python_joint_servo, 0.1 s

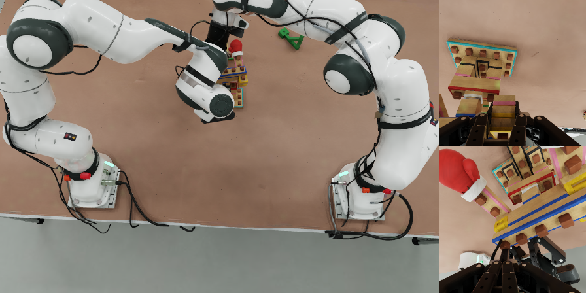R joints 51 36 -6 -77 41 97 60, 340 73 234, -56 26 -79, -42 -91 0, 0. L joints -10 25 -65 -128 74 112 48, 309 67 157, 63 15 -76, -22 98 1, 32. Camera -307 -3 1138, 36 2 -93, 5 -100 -1
right.servo_j([0.886, 0.636, -0.098, -1.343, 0.708, 1.684, 1.047])
right.gripper.move(0.000)
left.servo_j([-0.180, 0.441, -1.134, -2.228, 1.296, 1.949, 0.831])
left.gripper.move(0.032)

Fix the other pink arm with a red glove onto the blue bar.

right.servo_j([0.886, 0.638, -0.098, -1.348, 0.710, 1.690, 1.042])
left.servo_j([-0.181, 0.428, -1.138, -2.227, 1.298, 1.942, 0.828])
left.gripper.move(0.000)
